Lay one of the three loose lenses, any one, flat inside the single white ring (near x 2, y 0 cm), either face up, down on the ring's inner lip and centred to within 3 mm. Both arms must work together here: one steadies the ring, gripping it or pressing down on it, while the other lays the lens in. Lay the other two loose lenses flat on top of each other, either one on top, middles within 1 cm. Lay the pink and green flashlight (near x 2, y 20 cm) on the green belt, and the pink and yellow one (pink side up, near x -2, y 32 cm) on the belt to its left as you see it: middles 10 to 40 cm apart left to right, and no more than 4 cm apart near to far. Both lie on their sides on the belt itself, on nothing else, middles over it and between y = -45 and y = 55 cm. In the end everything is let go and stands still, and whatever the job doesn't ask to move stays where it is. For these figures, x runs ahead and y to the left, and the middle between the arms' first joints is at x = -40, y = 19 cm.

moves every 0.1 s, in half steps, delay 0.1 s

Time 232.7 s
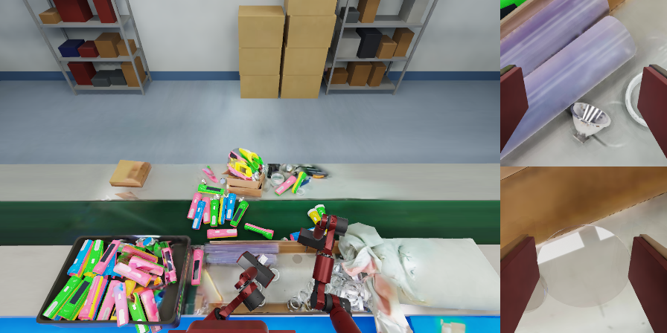C546 R575808394500600501592500462047e569774327 L515796375533574559579513440059e444782285

L536544430505484474500e490520394
L529528440503490481500e492512416
L518518461501494487500e495506449
L508508484e499502480
L500502496
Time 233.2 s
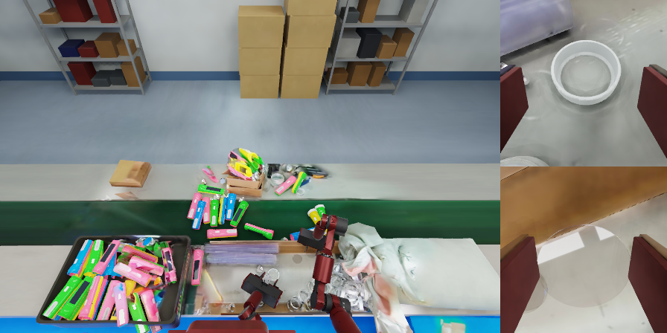C546 R575808394500600501592500462047e569774327 L522805361538565566587500450059e441787263

hold
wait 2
L502508504499500502505
L503514507499500502505
L503514507e519488479
L503514507e524484470
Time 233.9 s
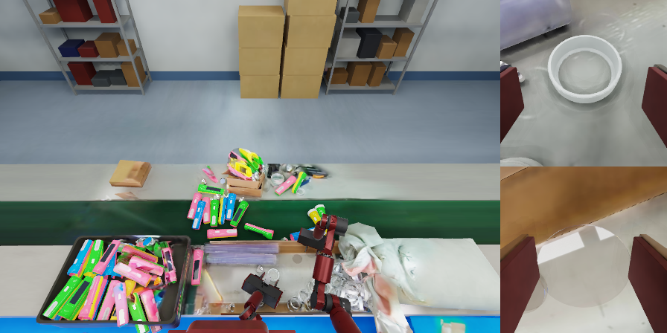C546 R575808394500600501592500462047e569774327 L522807362538565566586501450063e442786262

L504514505
L502512504
L502510504e515488484
L502506504e520484477
L502506501
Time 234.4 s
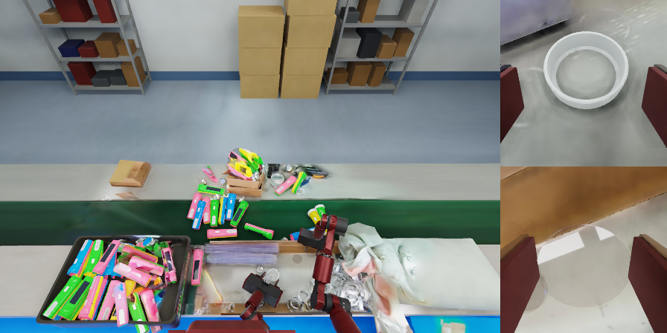C546 R575808394500600501592500462047e569774327 L523810364538565565586500450063e446783258

L501506503
L502506504
L502506504e513490487
L501506503e514488485
L502506501
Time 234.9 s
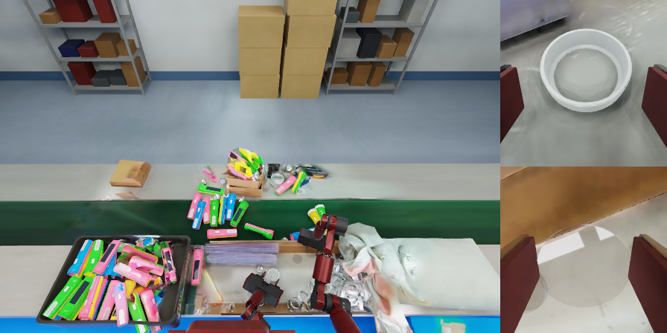C546 R575808394500600501592500462047e569774327 L523811364538565566586500450063e448782257

L502506501
L502506501
L501506503
L501504503
L501504503e506494494
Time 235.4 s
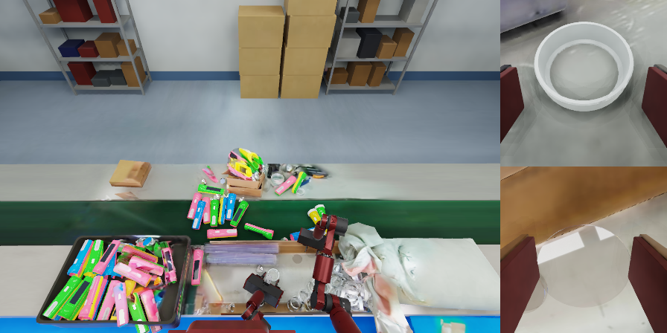C546 R575808394500600501592500462047e569774327 L524813365538566565586500450063e448781256

L502506501e506494494
hold
L501502503
L501504503
L502504501
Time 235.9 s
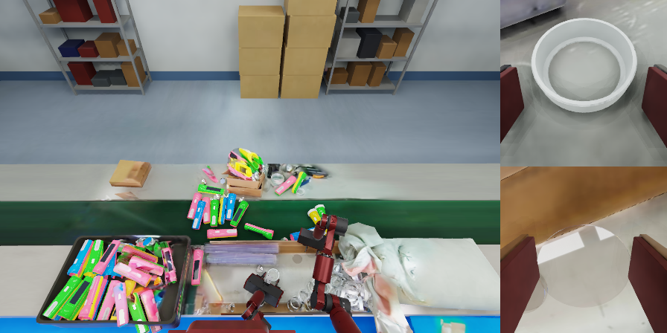C546 R575808394500600501592500462047e569774327 L524814365538566565586500450063e449781256

L500502500500500500495
L500500500500500500495
L500500500500500500495
L500500500500500500495
L500500500500500500495
